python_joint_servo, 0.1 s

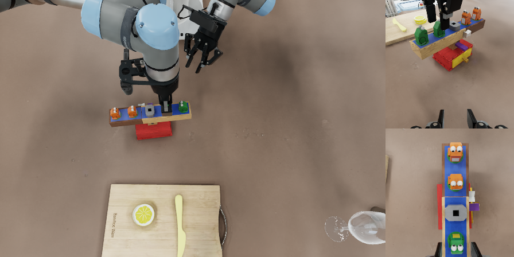R joints 34 -37 84 -99 112 -210, 489 -25 144, 0 -1 -100, -100 -6 0, 46. L joints -6 -110 -103 -133 -62 -41, 317 64 88, 54 -42 -73, -61 -79 0, 38. Camera 848 10 803, -39 5 -92, 5 100 4
right.servo_j([0.602, -0.641, 1.468, -1.722, 1.961, -3.661])
right.gripper.move(0.046)
left.servo_j([-0.110, -1.919, -1.804, -2.330, -1.081, -0.721])
left.gripper.move(0.038)

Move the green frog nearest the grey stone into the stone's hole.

right.servo_j([0.599, -0.644, 1.459, -1.709, 1.959, -3.656])
left.gripper.move(0.037)
